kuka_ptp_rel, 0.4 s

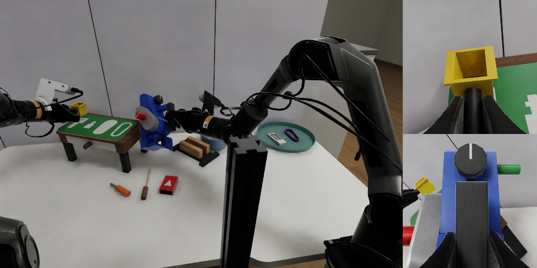R joints 36 121 -58 -8 -54 39, 431 39 181, 73 68 -10, 50 -63 -59, 20. L joints 21 121 -74 79 -37 -44, 544 357 175, 84 -34 -42, -44 -88 -15, 13. Camera -224 70 498, 85 -16 -50, -18 -98 0

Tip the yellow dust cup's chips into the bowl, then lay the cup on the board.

R: PTP_REL {A1 0.19, A2 0.71, A3 -0.87, A4 0.13, A5 -0.08, A6 -0.19}
R: GRIP(0.0)
L: PTP_REL {A1 -0.05, A2 1.52, A3 0.38, A4 -2.21, A5 -0.33, A6 2.93}
L: GRIP(0.0)
